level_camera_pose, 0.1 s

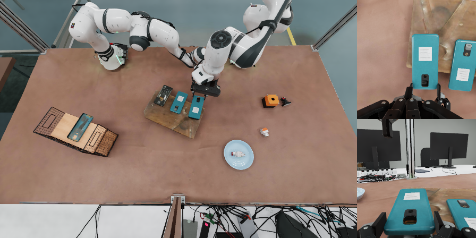R 121 835 461, -28 12 -95, -96 0 28, 76. L 141 701 413, 1 100 0, -96 1 28, 0. Camera 934, -2 94 35, 100 2 0
R530709365472512405404500528076 L535675353501600500404501528000

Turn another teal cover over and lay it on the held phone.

R530712366472512405404500528037
